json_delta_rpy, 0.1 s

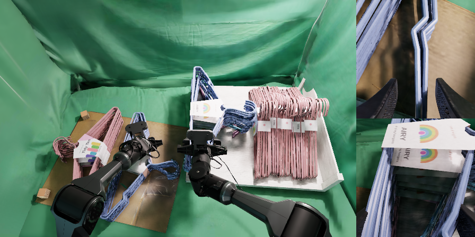R 390 -12 176, 86 -2 -50, -3 -100 -1, 78. L 417 216 69, 51 14 -85, 26 -96 0, 39. Camera 2 3 910, 54 8 -84, 3 -100 -8

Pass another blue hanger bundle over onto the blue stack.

{"right": {"grip": 0.37}, "left": {"position": {"x": -0.4, "y": -0.4, "z": 1.8}, "grip": 0.40}}
